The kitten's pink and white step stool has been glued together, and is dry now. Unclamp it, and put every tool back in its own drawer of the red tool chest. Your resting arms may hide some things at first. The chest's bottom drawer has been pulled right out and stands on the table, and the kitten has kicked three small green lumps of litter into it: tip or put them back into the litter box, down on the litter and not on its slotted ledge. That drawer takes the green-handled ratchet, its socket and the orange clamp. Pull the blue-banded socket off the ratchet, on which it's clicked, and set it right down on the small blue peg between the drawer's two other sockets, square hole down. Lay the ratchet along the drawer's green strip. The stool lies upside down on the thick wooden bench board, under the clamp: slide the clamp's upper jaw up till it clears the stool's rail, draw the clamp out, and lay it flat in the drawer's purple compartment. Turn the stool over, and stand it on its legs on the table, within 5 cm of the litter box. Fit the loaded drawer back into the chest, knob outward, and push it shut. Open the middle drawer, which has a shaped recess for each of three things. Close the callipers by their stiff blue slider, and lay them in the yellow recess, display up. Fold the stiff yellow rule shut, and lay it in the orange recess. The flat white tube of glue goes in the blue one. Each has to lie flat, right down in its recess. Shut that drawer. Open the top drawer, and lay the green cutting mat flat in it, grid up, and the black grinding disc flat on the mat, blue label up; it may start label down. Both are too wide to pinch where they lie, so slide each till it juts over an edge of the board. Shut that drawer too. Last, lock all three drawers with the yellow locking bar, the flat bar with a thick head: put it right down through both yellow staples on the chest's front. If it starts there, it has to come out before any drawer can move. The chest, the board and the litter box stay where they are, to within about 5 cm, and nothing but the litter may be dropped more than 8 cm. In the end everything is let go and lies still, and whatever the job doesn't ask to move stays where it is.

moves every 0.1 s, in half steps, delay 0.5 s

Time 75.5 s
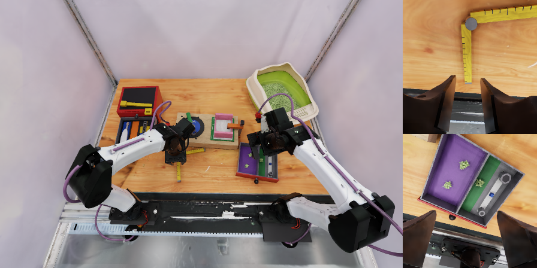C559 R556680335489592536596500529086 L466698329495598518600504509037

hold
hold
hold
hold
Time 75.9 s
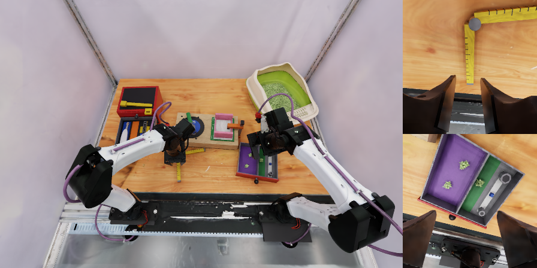C559 R556680335489592536596500529086 L466698329494598518599504509037

L502514500
L502532502
L502530502
L505534503
L507534507
L507540503
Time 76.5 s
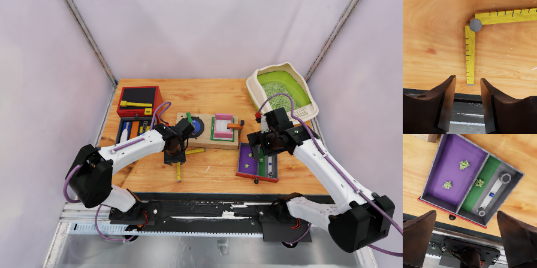C559 R556680335489592536596500529086 L466699330494598518599504510037

L504538501
L505532503
L507526503
L505528503
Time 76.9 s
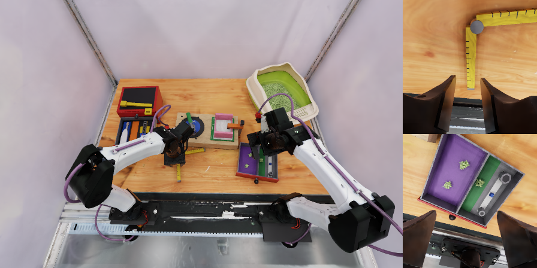C559 R556680335489592536596500529086 L465703329495598519599503510037

L504528501
L502530500
L502524500
L502518500
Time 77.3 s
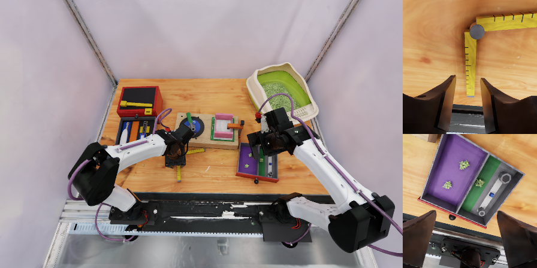C559 R556680335489592536596500529086 L465707329495598519599503510037

L502512500
L502510500
L502512498
L500512498
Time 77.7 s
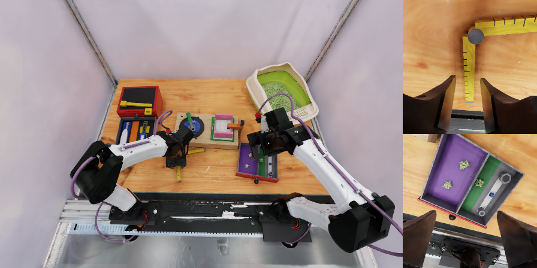C559 R556680335489592536596500529086 L466710330495598519599503510037

L500510498
L502504498
hold
hold
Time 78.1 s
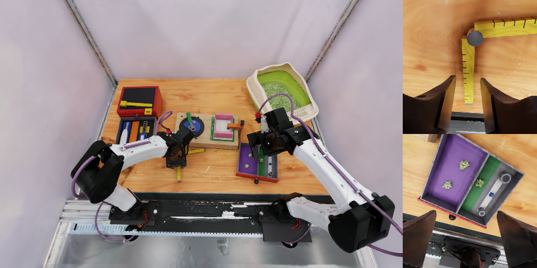C559 R556680335489592536596500529086 L466710330496598520599502510037

hold
L502500500500500500463
L502498500500500500463
L502500500500500500476
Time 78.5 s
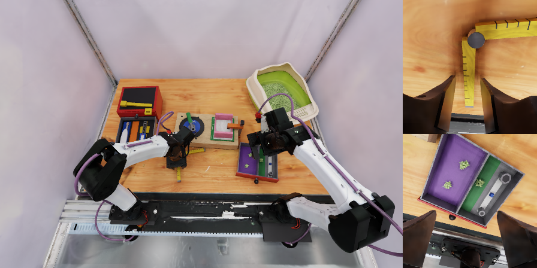C559 R556680335489592536596500529086 L466711330495598519599504510037

L502500500500500500486
L502500500500500500486
L500498500500500500486
L506498501500488500490
L513498502500474500490
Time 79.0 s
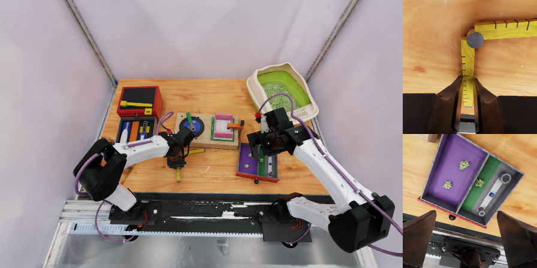C559 R556680335489592536596500529086 L466711330495598519599504510014

L518498501500462500490
L521498502500456502490
L521498502500454502490
L521498504500452502490
L521498504500452502490
L521498504501452504490
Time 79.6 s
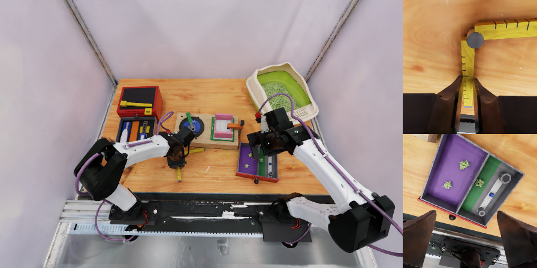C559 R556680335489592536596500529086 L467712330494598518598503518014

L519498505501452504490
L520498507501452504490
L518498507500450502490
L518498509500450502490
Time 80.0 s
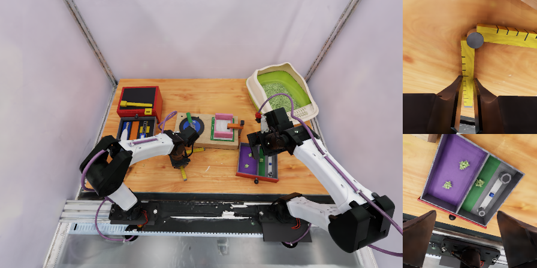C559 R556680335489592536596500529086 L470712331490598516592503539015

L516498509500452502490
L516498509501452504490
L509498504501464504490
L509498504501466504490
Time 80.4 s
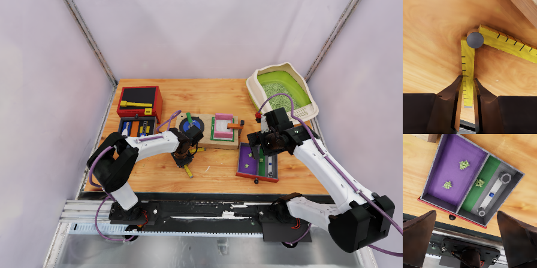C559 R556680335489592536596500529086 L474712333486598514581503558015

L509498504501466504490
L507498505499470504490
L507498507499466504490
L507498507499466504490
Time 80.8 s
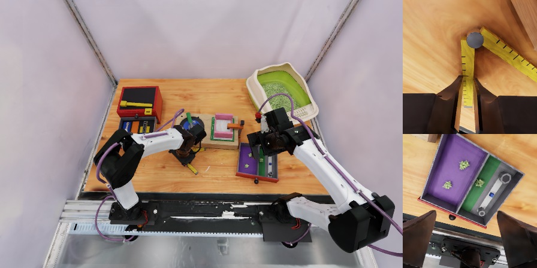C559 R556680335489592536596500529086 L476712335483598511566503575015

L505498503498472502490
L502498500498482502490
L499498496498490502490
L499498494498494502490
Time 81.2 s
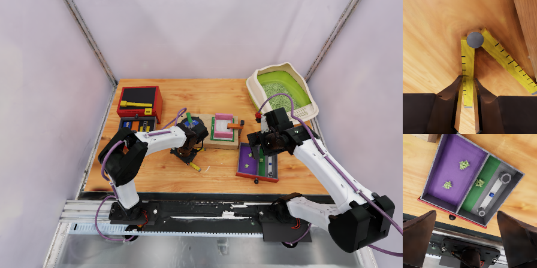C559 R556680335489592536596500529086 L478712336481598508555503583015

L499498496
L499498496
L499498496
L499498496
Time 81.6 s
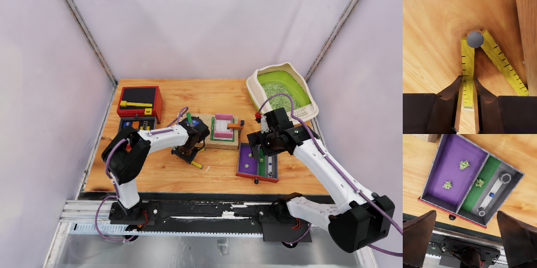C559 R556680335489592536596500529087 L479712338480598507546503589015

L499498494
L497498494
L497498494
L497500496
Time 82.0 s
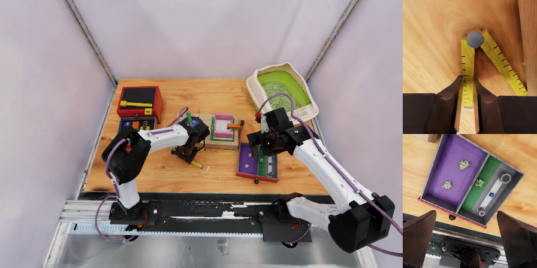C559 R556680335489592536596500529087 L479712338480598507544503590015

L497498496
L497500496
L497500496
hold
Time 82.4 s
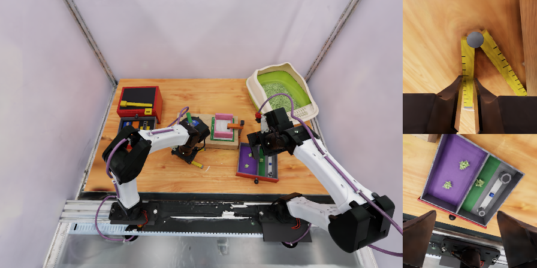C559 R556680335489592536596500529087 L479711337479598506544504590015

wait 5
L497496486
L498494476
L495494464
L492496459
L490496457
L488498459500494500490
L493498473502492498516
L495498485502492498516
L495498493502492498515
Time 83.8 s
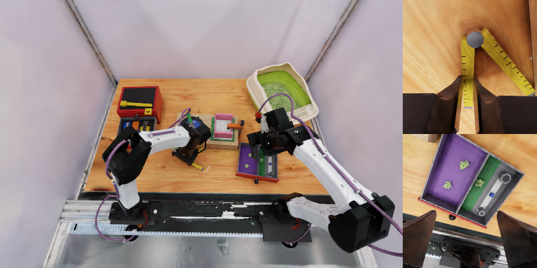C559 R556680335489592536596500529087 L479711333479598506547505588015

L500496500503490495500
L502496502505492493500
L503496504505492493500
L505496503505492493500
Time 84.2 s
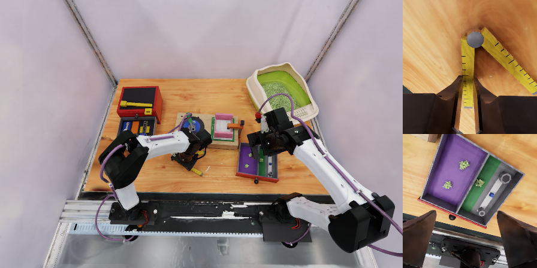C559 R556680335489592536596500529087 L478711328477597505548507587028

L509472506503498493500
L510448508501506494500
L506452509495520493507
L506458511491534494507
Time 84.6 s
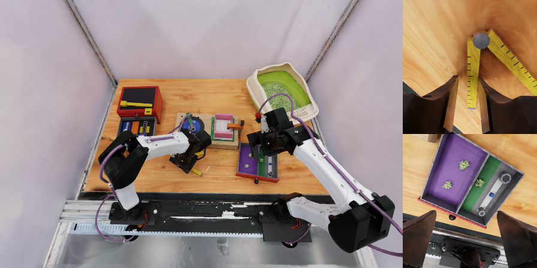C559 R556680335489592536596500529087 L477711327476597504547508588029

L502474510484548493505
L500484508480556493500
L500486510482554493507
L504488511486550492507
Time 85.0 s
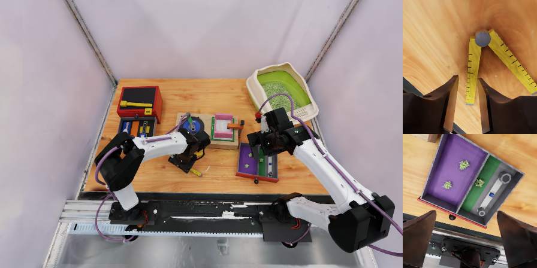C559 R556680335489592536596500529087 L478706328479598506549505587033

L506490509486550492506
L506492511486554492500
L509492515488552490507
L509494517490548490507
